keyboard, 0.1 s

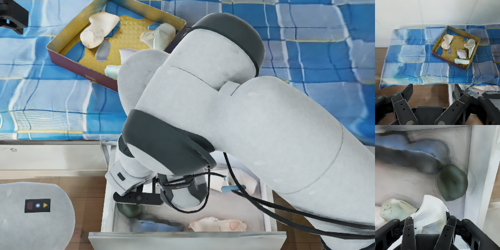R -108 1045 535, -2 97 24, -100 -4 7, 55. L -332 508 552, 1 88 48, 100 0 -2, 89. Camera 851, 0 82 57, 100 0 0

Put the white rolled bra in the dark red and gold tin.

R> d1 r14 s13 x39
